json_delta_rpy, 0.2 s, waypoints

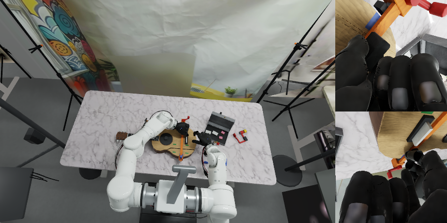R 437 -150 150, 16 85 -50, -98 19 1, 29, tips 17 -135 208, 30 -158 195, 12 -122 113, 25 -126 115, 25 -115 98. L 518 -70 87, 15 3 -99, -3 -100 -3, 15, tips -8 153 187, 1 165 190, -9 130 109, -4 126 98, 9 126 85. Camera -80 13 1416, 50 3 -87, 7 -100 0

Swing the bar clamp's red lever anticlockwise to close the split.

{"right": {"position": {"x": 50.5, "y": -6.6, "z": 1.2}, "rotation": {"roll": -9.7, "pitch": 1.1, "yaw": 2.8}, "grip": 0.35, "thumb": {"thumb_x": 0.3, "thumb_y": -0.2, "thumb_z": -0.1}, "index": {"index_x": 0.1, "index_y": 0.3, "index_z": -0.3}}, "left": {"position": {"x": -0.7, "y": -0.3, "z": 0.1}, "rotation": {"roll": 0.0, "pitch": 0.0, "yaw": 0.1}, "grip": 0.00, "thumb": {"thumb_x": -0.9, "thumb_y": 0.6, "thumb_z": -0.1}, "index": {"index_x": -0.2, "index_y": 0.5, "index_z": 0.3}, "ring": {"ring_x": 0.0, "ring_y": 0.0, "ring_z": 0.1}}}
